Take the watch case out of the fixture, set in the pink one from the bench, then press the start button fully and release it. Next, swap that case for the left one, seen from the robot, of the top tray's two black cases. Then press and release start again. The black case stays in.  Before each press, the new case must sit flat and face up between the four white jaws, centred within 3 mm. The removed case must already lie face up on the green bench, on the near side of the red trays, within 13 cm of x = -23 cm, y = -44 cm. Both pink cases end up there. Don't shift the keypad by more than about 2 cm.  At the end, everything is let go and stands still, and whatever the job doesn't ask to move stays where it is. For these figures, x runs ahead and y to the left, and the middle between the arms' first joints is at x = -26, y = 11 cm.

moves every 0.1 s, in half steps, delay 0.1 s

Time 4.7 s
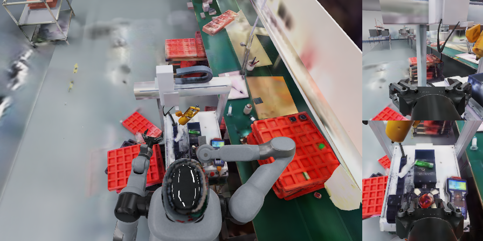C558 R527809391496587550600500509044e620726347 L455810428519526595598501480102e429804267

R581486476496506500490e564462426
R607498471496506500490
R625514461493506499490
R628520458493506499490
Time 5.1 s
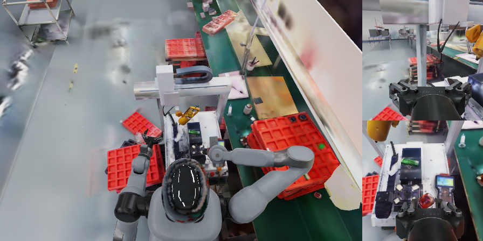C558 R544807386497588547600500506044e633721330 L455810428519526595598501480102e429804267

R625526450496508500490
R622530445496508500490
R614540431494506501490
R610544428496508500490
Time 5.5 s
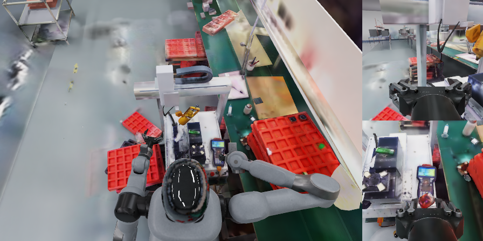C558 R569813377499589545600499503044e644722297 L455810428519526595598501480102e429804267

R600552413496508502490
R593554407496508502490
R585550394496508502490e463454355
R579542391498508501490e452428375
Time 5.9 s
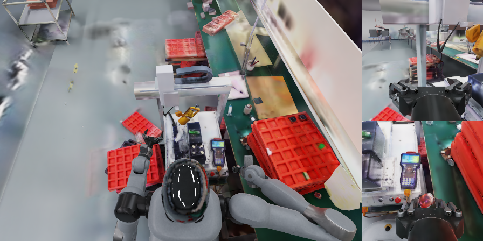C558 R589822361500589545600500499044e642721262 L455810428519526595598501480102e429804267

R579536381497510499490
R573532377499510498490
R570530374499510498490
R568528370498512501490e437404451
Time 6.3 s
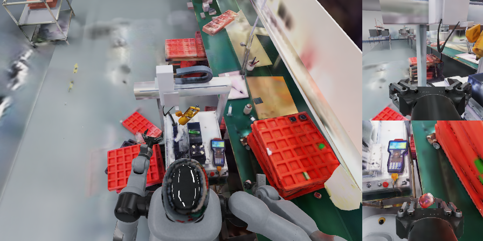C558 R603828339502589546600500495044e630706239 L455810428519526595598501480102e429804267

R566524371500512500490e445404474
R566524367499510498490
R559522374499510498490
R556518384499510498490
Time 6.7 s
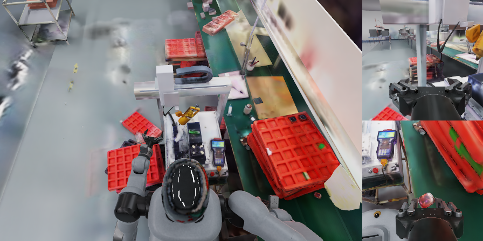C558 R615832315505587549599501489044e619690231 L455810428519526595598501480102e429804267

R547516401499508498490e482468503
R545514413499508498490e493476509
R532512429
R530510439499504498490
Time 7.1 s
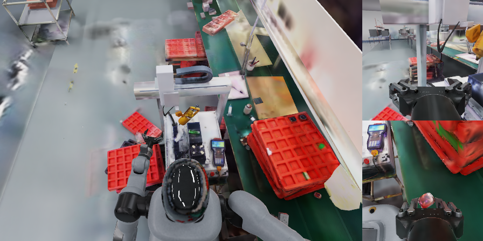C558 R623835297507587549599501484044e614684230 L455810428519526595598501480102e429804267

R523506457
R516506467
R509502485
R506500493
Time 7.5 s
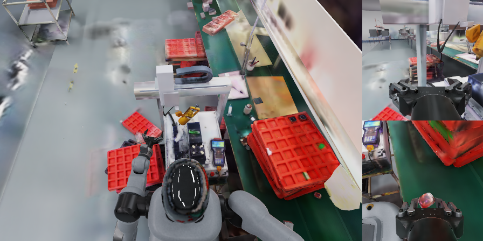C558 R627836289508587549599500483044e613684229 L455810428519526595598501480102e429804267

hold
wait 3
R519506503502504499490
R532512508500506500490
R553526516500510500490
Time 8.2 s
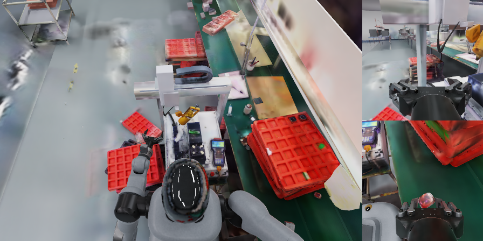C558 R630836289510587549598500481044e613685229 L455810428519526595598501480102e429804267

R567532523500510500490
R565540520500508500490
R558544518500508500490
R535546511e542540526
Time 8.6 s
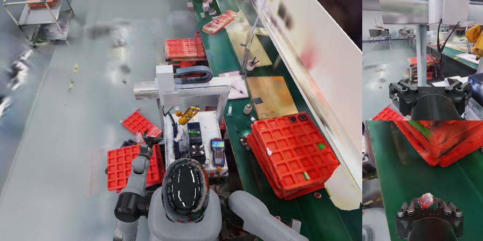C558 R642843293513586548596500474044e619692231 L455810428519526595598501480102e429804267

R518544505500502500490e539534529
R504538500
R502528499
R500514500
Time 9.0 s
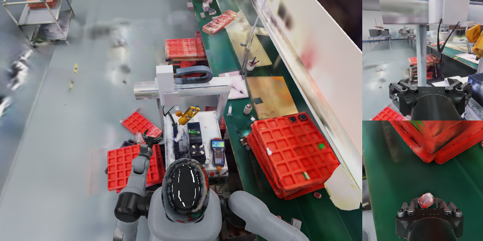C558 R646851294514586548596500472044e625698235 L455810428519526595598501480102e429804267

R498506501
hold
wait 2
R499504503
R498506501
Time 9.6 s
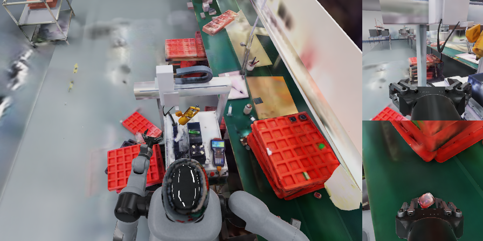C558 R646852294514587548596500472044e626700235 L455810428519526595598501480102e429804267

R500506500500500500517
R500504500500500500517
R500500500500500500513
hold
